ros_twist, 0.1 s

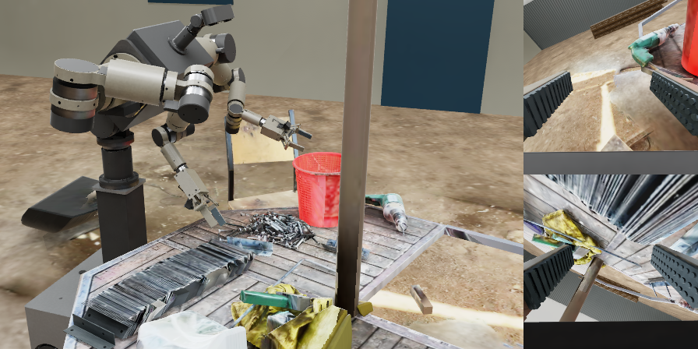R 325 -269 139, 68 -22 -70, -9 92 -38, 76. L 370 464 172, 94 3 -34, -9 -94 -32, 76. Camera 966 -1674 852, -32 88 -34, 94 34 0

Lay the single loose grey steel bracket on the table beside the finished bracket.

right_twist: {linear: {x: 0.049, y: 0.132, z: 0.059}, angular: {x: 0.51, y: -0.04, z: -0.11}}
right_gripper: {position: 0.076}
left_twist: {linear: {x: 0.000, y: 0.000, z: 0.000}, angular: {x: 0.00, y: 0.00, z: 0.00}}
left_gripper: {position: 0.076}
